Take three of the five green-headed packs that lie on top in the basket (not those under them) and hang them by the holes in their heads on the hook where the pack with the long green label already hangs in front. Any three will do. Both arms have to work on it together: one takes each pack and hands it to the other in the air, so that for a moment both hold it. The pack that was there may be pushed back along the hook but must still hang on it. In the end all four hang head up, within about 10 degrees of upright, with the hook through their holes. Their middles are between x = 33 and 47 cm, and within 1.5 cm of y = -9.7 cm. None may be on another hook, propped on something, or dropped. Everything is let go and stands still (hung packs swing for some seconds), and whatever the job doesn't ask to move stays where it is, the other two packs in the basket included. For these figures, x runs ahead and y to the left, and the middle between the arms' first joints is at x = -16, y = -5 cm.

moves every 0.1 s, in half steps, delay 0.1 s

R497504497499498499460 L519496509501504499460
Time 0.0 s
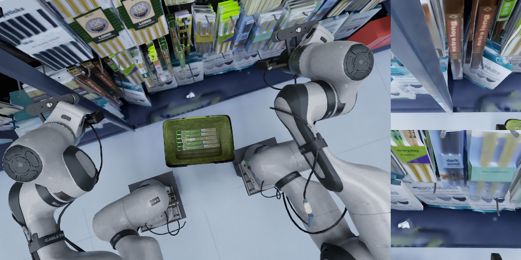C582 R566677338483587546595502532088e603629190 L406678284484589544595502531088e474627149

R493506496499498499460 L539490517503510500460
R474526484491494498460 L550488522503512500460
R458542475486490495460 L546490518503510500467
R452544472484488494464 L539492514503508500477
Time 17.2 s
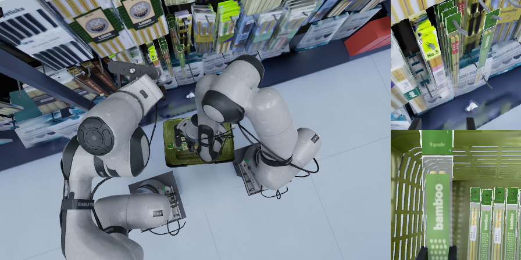C582 R491804270480594471484526595021e536645304 L464664309509581558599500484042e456620152

R477456484467496524490
R484450494467498524490
R493444502467498527490
R503436503469498528490
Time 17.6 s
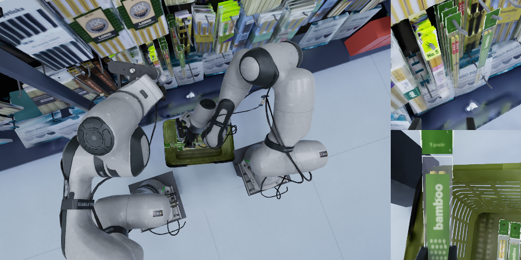C582 R488793268463578449475545586021e574656324 L464664309509581558599500484042e456620152

R506430500469500528490
R512430505471500525490
R516432509474500525490
R522434509477500522490
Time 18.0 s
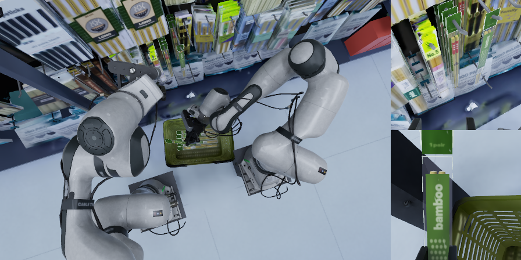C582 R490781270452561437467554577021e607667325 L464664309509581558599500484042e456620152

R523434508477500522490
R526434510480500522490 L520502496500502497500
R527432514480502522490 L537504493498504493500
R527438512482502519490 L545506490498504490500
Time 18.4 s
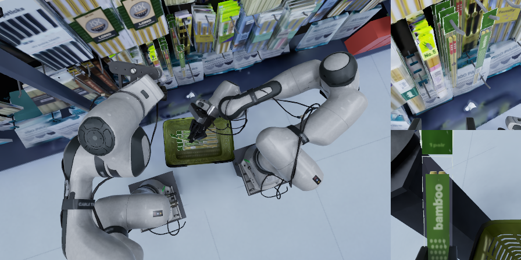C582 R496768272443543429459560569021e630675314 L468665309511581558599498483042e455620151

R529436513482500519490 L542506490498504490500
R529436513484500520490 L545506490498504493500
R529438516485502519490 L546506491498504493500e497502497
R532440516484504518490 L545506492498502493500
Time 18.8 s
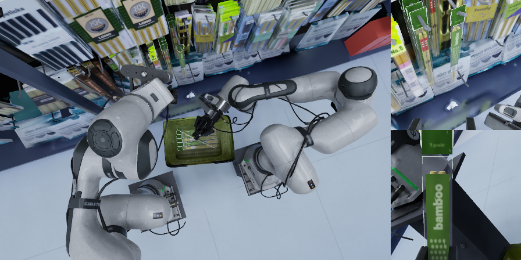C582 R503754276437524426451561562021e645679300 L478666307518581556598492480042e452620151

R530436514482502519490 L544508491498504490500
R527438514482502519490 L544506491498504490500
R529440516482502519490 L545506492498504490500
R530438514482502519490e520496467 L545506492498504493500
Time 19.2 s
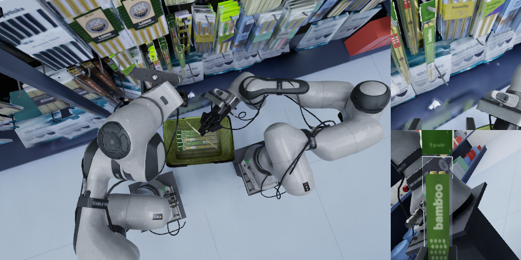C582 R508743278434509425444561556021e651680291 L485667305524580555596486478042e451620151

R529440516485502519490e513490474 L545508492498504493500
R532440518485500519490 L545506492497502492500
R532438516482500519490 L546506494498502490500
R530442517482502519490 L546506494498504493500
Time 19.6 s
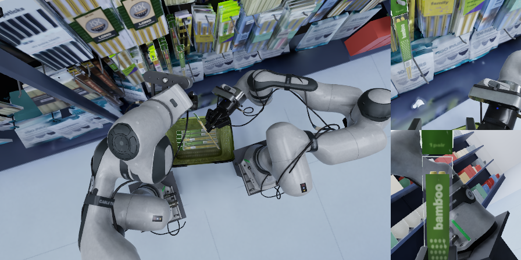C582 R515729282434488426435559548021e655680284 L496669303531579553595480475042e448619152

R530442517484504518490e512494475 L545508492498504493500
R532438516482502519490e508484483 L545508492497504492500
R530442514484500518490 L545506492498504490500
R530442517485502516490 L546506494498504490500
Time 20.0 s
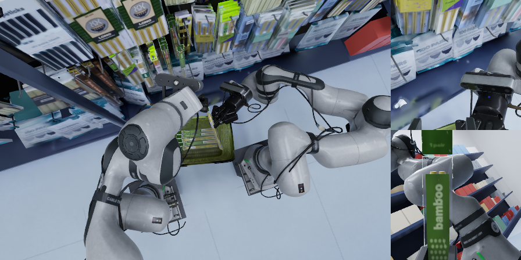C582 R521719284435473429429556543021e657681279 L504670301536578551593475473042e446618154

R530438517482504519490 L548506492498504490500
R533440517485504519490e506490481 L546506491498504493500
R532442516484502518490e503484494 L545506492498502493500e499490513
R529442516484500518490 L546506491497502492500
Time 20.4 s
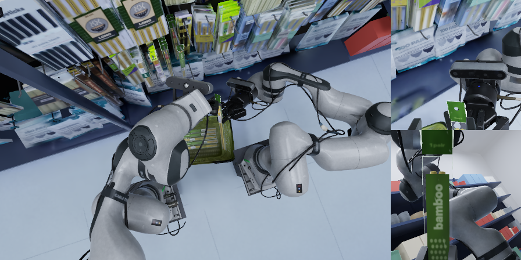C582 R528706288438456435423551539021e659681274 L512671299541577549591469471042e444616156

R529442516484500518490 L546506494497504492500
R525454515486502515490 L546506494498504490500
R522464512489502512490e501488493 L544504494500504492500
R514470508492502509490e499480504 L539506493498504493500
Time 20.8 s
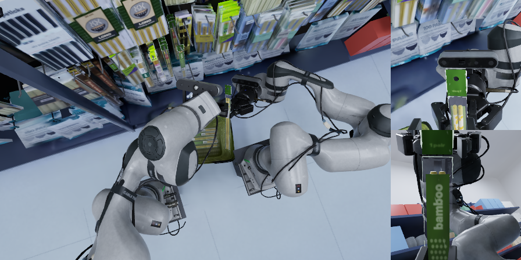C582 R533696291443444440418546535021e659680273 L522672297547574547588463470042e443614159

R509476505493500507490 L529504495498502496500
R507480504495500506490 L524502498498502496500
R507484504495500506490 L522502496
R507488504e500490500 L520502496498502496500
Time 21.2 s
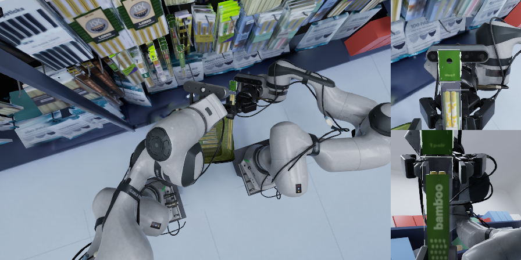C582 R535692292446439442416543533021e659678273 L527673296550573546586461469042e442612162

R506488503496500504490e499486501 L517502499
R506488503 L518502498498502496500
R504488501496500504490 L518502498
R504490501 L514500499
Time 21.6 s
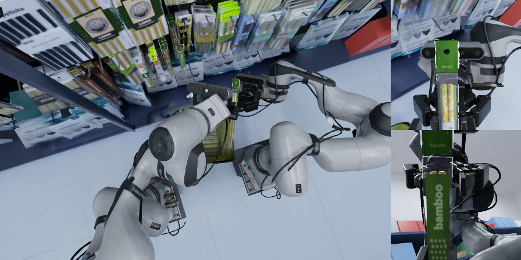C582 R536690292447436443415542532021e659677273 L529674296552573545585459468042e442611163

R503494500 L507500501
hold
hold
hold
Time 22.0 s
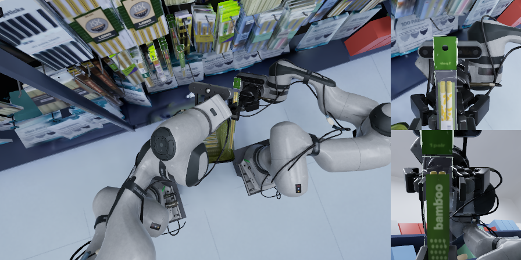C582 R537689292448436444415541532021e659677273 L530674296552573545585459468042e442611164

hold
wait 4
L512514508
L520528516
L524532522
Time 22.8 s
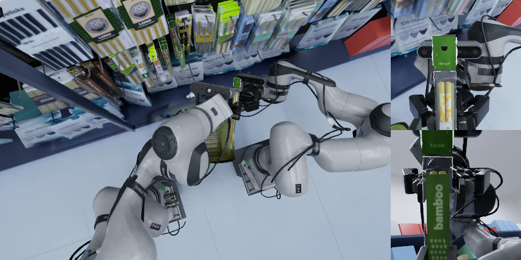C582 R537689292448436444415541532021e659677273 L533678298552573545585459469042e443609167

L512514514
L509508508
L509510505
L510516509
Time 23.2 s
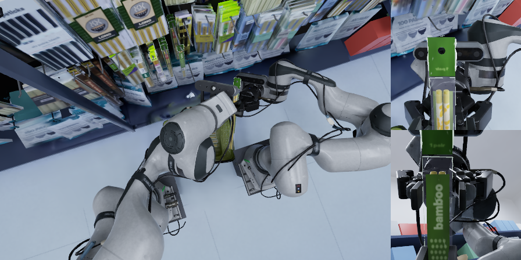C582 R537689292448436444415542532021e659677273 L535680300552573545585459468042e445606173

L509512511
L507508507
L507510507
L507510507
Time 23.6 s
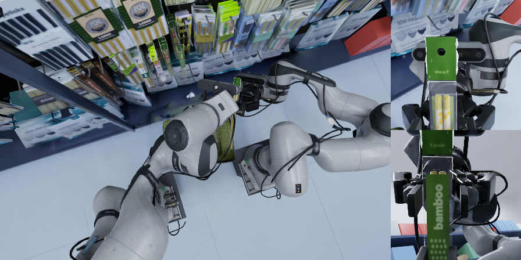C582 R537689292448436444415542532021e659677273 L537683301552573545585459469042e446604177

L507508507
L504502504501500499460
L501498501501500499460
L499500499500500500461
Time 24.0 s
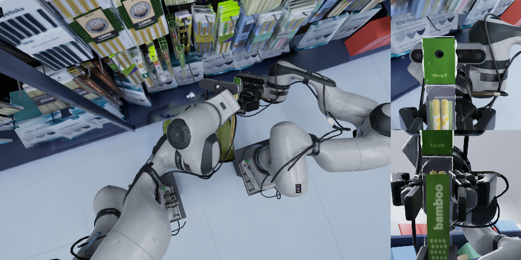C582 R537689292448436444415541532021e659677273 L537683302552572545585458469025e447604179

L499502499500500500472
L500500497501502501479
L500500497500502500479
L500500497500500500479
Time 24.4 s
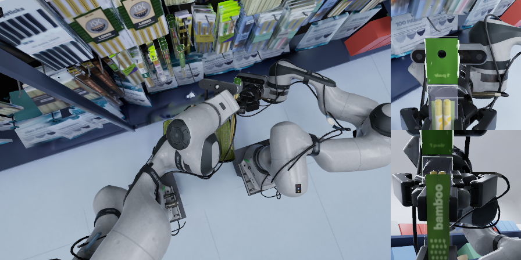C582 R537689292448436444415541532021e659677273 L537683302552572545585458468022e446604179

hold
hold
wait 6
R500500503500502500522
R500500503500502500522
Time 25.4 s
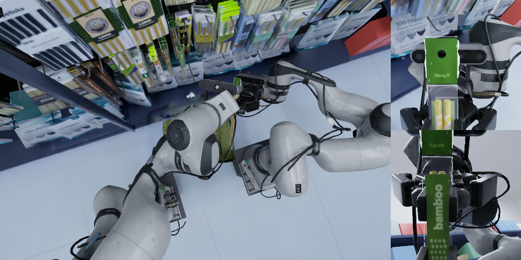C582 R537689292447436444415542532025e659677273 L537683302552572545585458468022e446604178

R500502503500502500522
R501498499500500500513
R503498494 L495500506
R503500497 L496500504
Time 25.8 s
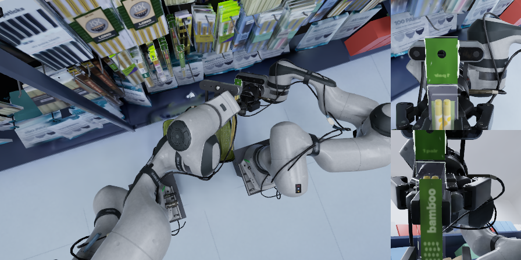C582 R536689293447436445415542533043e659676273 L537683302552572545585458468022e446605176

R504502498e497490506 L474482498502496504490
R503502500e498490509 L453464492503492506490
R501502501 L443456483502490507490
R515518516 L443482502506482511490
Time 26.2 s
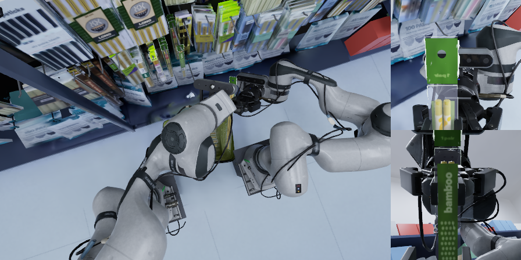C582 R537690293447436445415542533043e659676273 L530677300548573549588461471022e447607170

R528536531 L442506534509474517490
R527532527 L462514533505480513490
R512514511 L467508530505482513490
R500504500 L459508536506476514490
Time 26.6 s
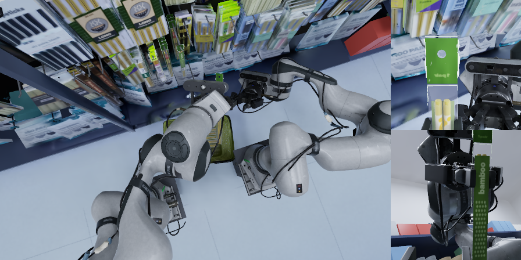C582 R541694297447436445415542532043e659677275 L519678307531574559595472485022e455612163

R501506501e495492512 L462512533508480512490
R504508504e496492513 L467512530508482512490
R504508504 L459510536508476512490
R503506506 L460512531508480512490
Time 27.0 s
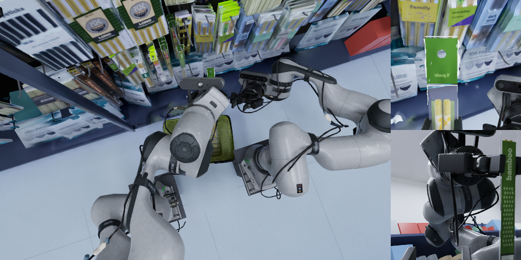C582 R542696298447436444415542533043e658677276 L510681314514573566598482499022e465614162

R506506505 L466508531508482512490
R506506505 L460510534508478512490
R506506505 L459512533506480514490
L472508531506482511490
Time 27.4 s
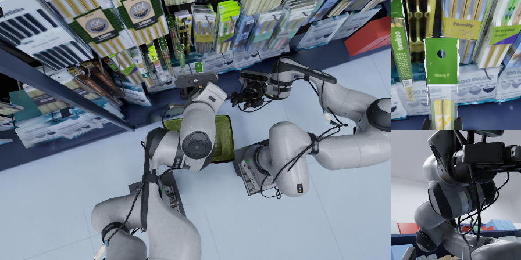C582 R543696299447436445415542533043e658677277 L503684320499571570599490512022e478618163

L474506525506482508490
L462510530508480512490
Re496496510 L482504519505490507490
Re496494510 L489502515504492504490
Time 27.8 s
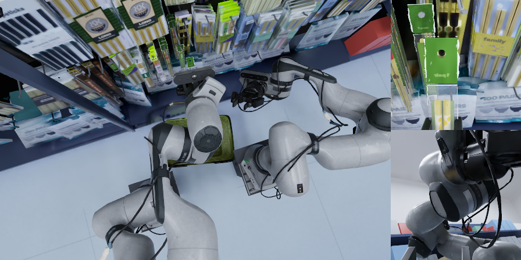C582 R543697299447436445415542533043e658677277 L497685325487568572597495522022e487621165

L485502513504490504490
L481504518505490507490
L489502515503492506490
L491502510502494504490
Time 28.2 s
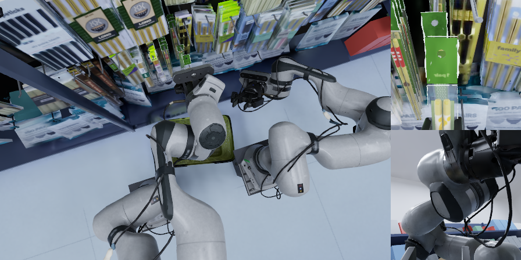C582 R543697299447436445415542532043e658676278 L494686328481566573596498528022e492624167

L489502509502494504490
L491502510503494503490
L491502510503494503490
L495502509503496503490
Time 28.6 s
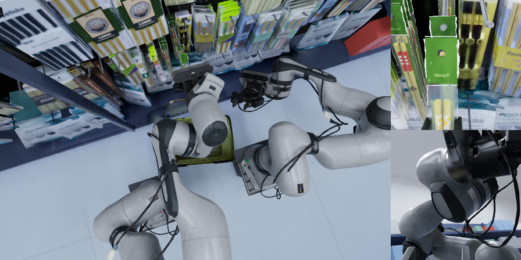C582 R543697299447436445415542533043e658676278 L492687329476565573595500531022e495625168

L499500504
hold
hold
hold
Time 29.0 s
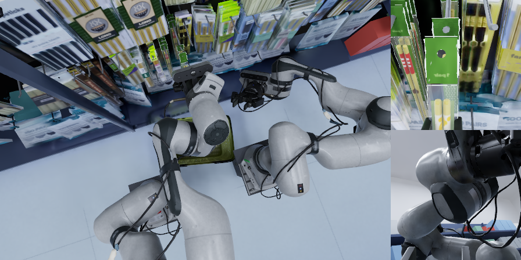C582 R543697299447436445415542532043e658676278 L492686330476564573595500532022e496626169

L500484506
L500472511
L499480516
L498500514
L496510513
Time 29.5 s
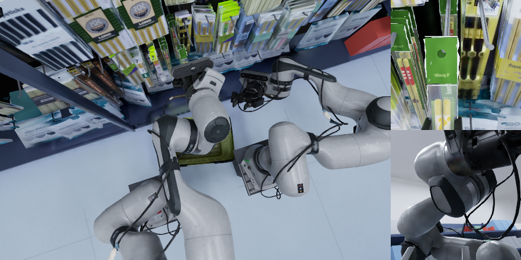C582 R543697299447436445415542532043e658676278 L491683332475564573595500532022e496625169

L499504510
L502500504
hold
hold
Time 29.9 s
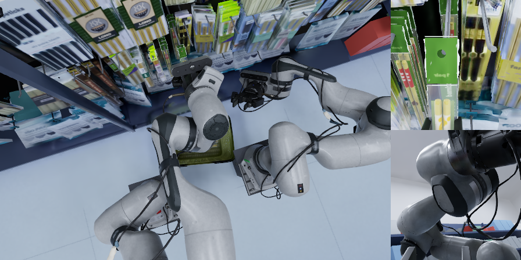C582 R543697299447436445415542532043e658676278 L491684333476564573595500532022e497625172

hold
L500506506
L500510511
L498510517
L498508517
L496508516
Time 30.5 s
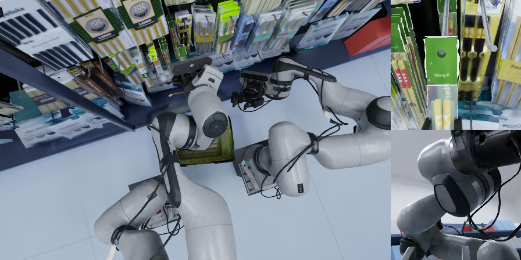C582 R543697299447436445415542533043e658676278 L490686335476564573595500532022e498624174

L496510516501500501490
L495510517507500504490
L497510519513500504490
L494512519517500505490
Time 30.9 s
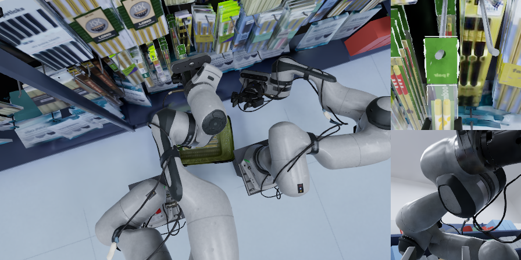C582 R543697299447436445415542533043e658676278 L490688339475559577595500532022e502626178

L492512520520500508490
L490510523523498508490
L490510526526498507490
L490508529530500509490
